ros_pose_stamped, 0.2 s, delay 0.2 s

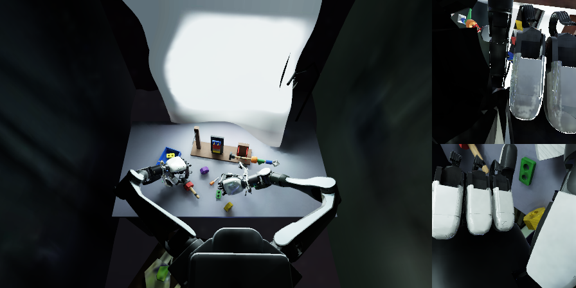R 364 14 60, 21 12 -97, 45 -89 -1, 57, tips 41 118 75, 45 35 81, 22 79 11, 36 77 -2, 48 77 -19. L 363 250 25, -40 -49 -77, 75 -66 3, 24, tips 20 -98 80, 21 -47 81, 16 -73 18, 32 -72 8, 49 -71 -4. Camera -127 50 1248, 51 3 -86, 6 -100 0
right_pose: {position: {x: 0.3645, y: 0.0136, z: 0.0598}, orientation: {x: -0.965, y: -0.231, z: -0.119, w: 0.035}}
right_gripper: {position: 0.0571}
right_thumb: {thumb_x: 0.0412, thumb_y: 0.1177, thumb_z: 0.0747}
right_index: {index_x: 0.0452, index_y: 0.0346, index_z: 0.0814}
right_middle: {middle_x: 0.0225, middle_y: 0.0787, middle_z: 0.0109}
right_ring: {ring_x: 0.0357, ring_y: 0.0775, ring_z: -0.0024}
right_little: {little_x: 0.0475, little_y: 0.0765, little_z: -0.0190}
left_pose: {position: {x: 0.3634, y: 0.2505, z: 0.0247}, orientation: {x: 0.861, y: 0.382, z: -0.300, w: 0.152}}
left_gripper: {position: 0.0244}
left_thumb: {thumb_x: 0.0205, thumb_y: -0.0977, thumb_z: 0.0801}
left_index: {index_x: 0.0207, index_y: -0.0466, index_z: 0.0814}
left_middle: {middle_x: 0.0156, middle_y: -0.0731, middle_z: 0.0179}
left_ring: {ring_x: 0.0320, ring_y: -0.0722, ring_z: 0.0076}
left_little: {little_x: 0.0487, little_y: -0.0713, little_z: -0.0036}

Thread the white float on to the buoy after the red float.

right_pose: {position: {x: 0.3636, y: 0.0110, z: 0.0576}, orientation: {x: -0.965, y: -0.233, z: -0.118, w: 0.030}}
right_gripper: {position: 0.0640}
right_thumb: {thumb_x: 0.0413, thumb_y: 0.1173, thumb_z: 0.0747}
right_index: {index_x: 0.0452, index_y: 0.0347, index_z: 0.0814}
left_pose: {position: {x: 0.3633, y: 0.2502, z: 0.0248}, orientation: {x: 0.861, y: 0.382, z: -0.300, w: 0.153}}
left_gripper: {position: 0.0101}
left_thumb: {thumb_x: 0.0207, thumb_y: -0.0976, thumb_z: 0.0800}
left_index: {index_x: 0.0207, index_y: -0.0465, index_z: 0.0814}
